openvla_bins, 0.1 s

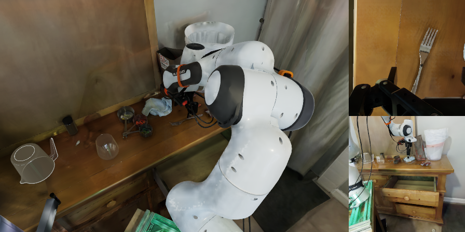R 37 -21 1086, -12 67 73, -63 -62 47, 87. Camera 860, -1 -69 -73

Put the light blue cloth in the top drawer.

122 125 130 128 130 130 255
